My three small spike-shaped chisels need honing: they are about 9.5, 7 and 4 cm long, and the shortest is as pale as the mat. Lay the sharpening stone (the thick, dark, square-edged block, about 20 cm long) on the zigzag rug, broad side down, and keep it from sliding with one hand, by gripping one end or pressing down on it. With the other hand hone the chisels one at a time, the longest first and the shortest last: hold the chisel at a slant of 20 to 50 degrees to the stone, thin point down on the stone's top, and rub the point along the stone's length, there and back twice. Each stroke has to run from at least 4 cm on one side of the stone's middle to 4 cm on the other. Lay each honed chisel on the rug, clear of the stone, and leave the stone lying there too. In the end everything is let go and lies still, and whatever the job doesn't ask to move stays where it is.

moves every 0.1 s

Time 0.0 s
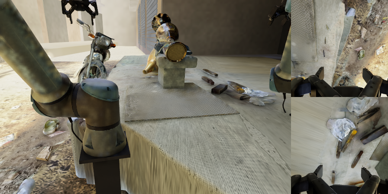C518 R690488536491586550402502479087 L425489479488586550402499478087

R500500500502484491500
R500500500504468482500
R500500500505456475500
R500500500505457475500
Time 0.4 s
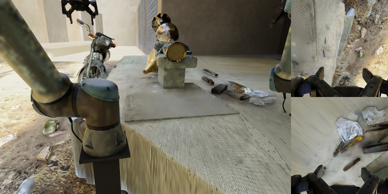C518 R690488536491586550420523444087 L425489479488586550402499478087

R500500500505457475500
R500500500505457475500
R500500500503473484500
R500500500501489494500
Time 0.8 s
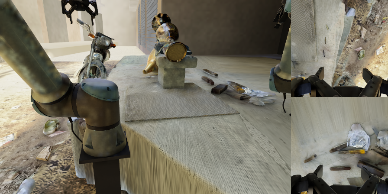C518 R690488536491586550460542419087 L425489479488586550402499478087

hold
hold
hold
R498502503499498500500
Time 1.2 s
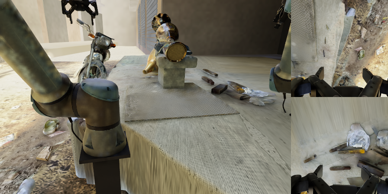C518 R690488536490586549460542419087 L425489479488586550402499478087

R490512511496490500500
R476526521492479500500
R460542530488469500500
R444557533485461500500
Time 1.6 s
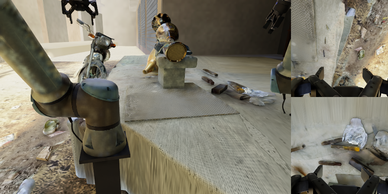C518 R680499544478591535484532407087 L425489479488586550402499478087

R428571531484455500500
R416581523483451500500
R407588511483450500500
R405591497483451501500
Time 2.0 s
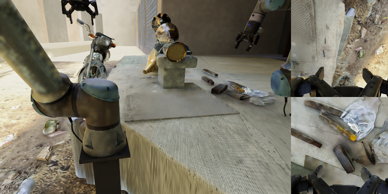C518 R649529552468595497543512410087 L425489479488586550402499478087

R410588483485455501500
R422578476487461502500
R440562475490470501500
R463540482493482501500
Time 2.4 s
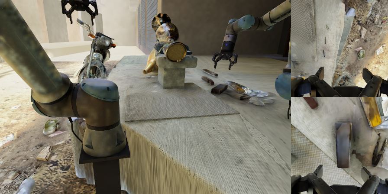C518 R622556544474591468579501438087 L425489479488586550402499478087

R484518491497492500500
R497504498
hold
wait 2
R502517501
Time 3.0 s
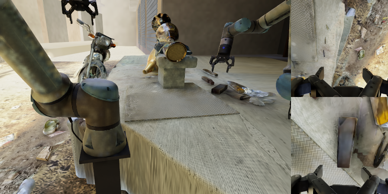C518 R620559543475591466581500442087 L425489479488586550402499478087

R507555501500502500500
R512588496
R512581492499503500500
R506542493
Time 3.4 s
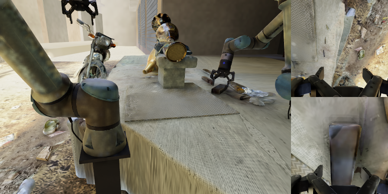C518 R623584542474591466580500440087 L425489479488586550402499478087

R502512498
hold
hold
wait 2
R500500500500500500460
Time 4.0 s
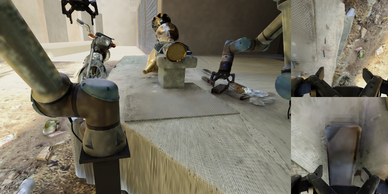C518 R623585541474590466579500439087 L425489479488586550402499478087

R500500500500500500460
R500500500500500500460
R500500500500500500460
R500500500500500500460
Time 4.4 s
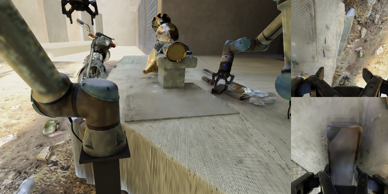C518 R623585541474590466579500439057 L425489479488586550402499478087

R500500500500500500460
R500500500500500500460
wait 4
R500482500
R500465500
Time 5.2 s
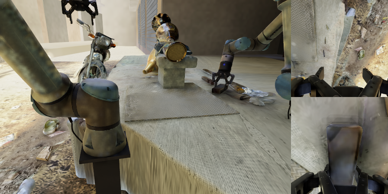C518 R624582541474590465579499439057 L425489479488586550402499478087

R502450488501507500490
R504450474501514500490
R507455457501520500490
R508461451500521500490
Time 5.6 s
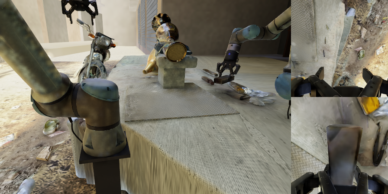C518 R625567533470591470570500429057 L425489479488586550402499478087

R505477466500514500490
R502489486500506500490
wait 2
R497500501
R490503501501501499490
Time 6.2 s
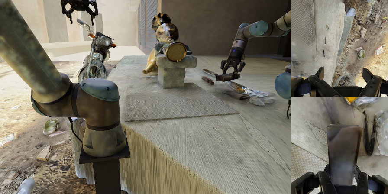C518 R626562525467591474561499421057 L425489479488586550402499478087

R480506501501503498490
R469510499501504497490
R460513496501505497490
R450515493502506496490
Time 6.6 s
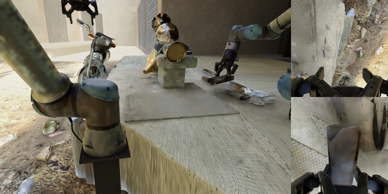C518 R614566524469592477557498418057 L425489479488586550402499478087

R443517489502508496490
R437518483502509497490
R434518477502509498490
R432518471502509499490
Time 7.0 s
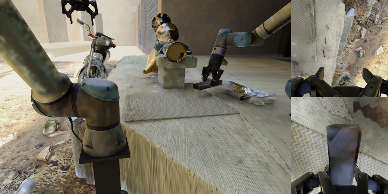C518 R591572518470594482547498412057 L425489479488586550402499478087

R432518465502509500490
R434517460501509501490
R439515457500509502490
R445513456500508503490
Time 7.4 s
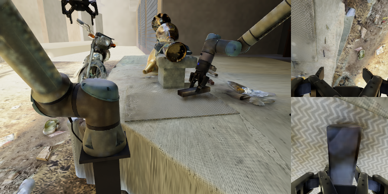C518 R568578504467594487537500407057 L425489479488586550402499478087

R453511458500507503490
R462509462499505502490
R473507470499504502490
R483504482500503502490
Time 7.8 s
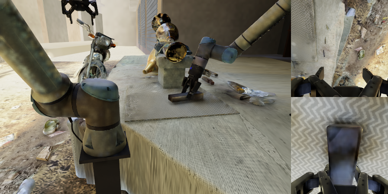C518 R554582491464593488530500405057 L425489479488586550402499478087

R493501492
R499501498
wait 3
R500500500
R499501500
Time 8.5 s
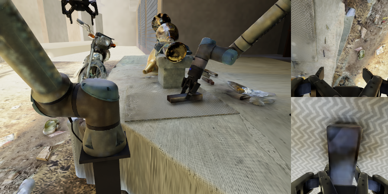C518 R553582490463592489529500404057 L425489479488586550402499478087

R499502500
R500503500
R500502500
R500502499
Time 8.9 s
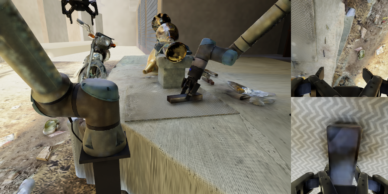C518 R553583490463592489529500404057 L425489479488586550402499478087

R500503500
R500503500
R500503500
R500503500
